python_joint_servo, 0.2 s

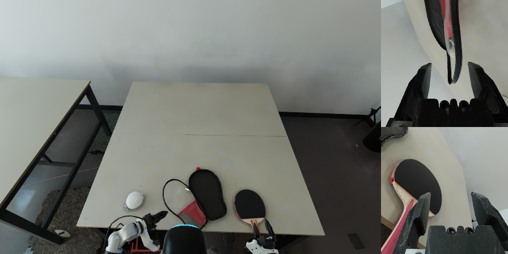R joints 44 -80 18 2 0 -42 -53, 190 -314 101, 99 8 -7, 10 -59 80, 58. L joints 14 52 19 -32 36 -48 -40, 217 119 116, 56 -67 -49, -9 54 -84, 50. Camera -73 -16 1034, 67 1 -74, 1 -100 -1
right.servo_j([0.766, -1.396, 0.319, 0.034, -0.002, -0.729, -0.924])
right.gripper.move(0.058)
left.servo_j([0.247, 0.900, 0.331, -0.564, 0.633, -0.836, -0.693])
left.gripper.move(0.050)

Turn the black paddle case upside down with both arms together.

right.servo_j([0.726, -1.373, 0.381, 0.107, 0.147, -0.928, -0.808])
left.servo_j([0.227, 0.839, 0.281, -0.553, 0.719, -0.861, -0.656])
